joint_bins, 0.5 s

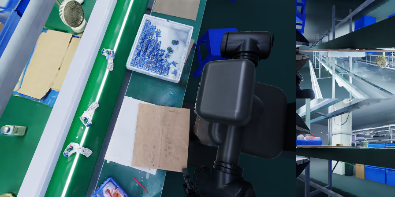R joints 22 -36 94 -85 -130 -54 75, -8 -80 4, 83 56 0, 0 0 -100, 42. L joints 54 42 -9 -76 72 18 -84, -7 269 4, 48 -88 0, 0 0 100, 17. Camera 240 143 1005, 6 -22 -97, -96 -26 0

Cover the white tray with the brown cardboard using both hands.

128 128 128 128 128 128 128 100 119 139 121 127 118 134 126 63
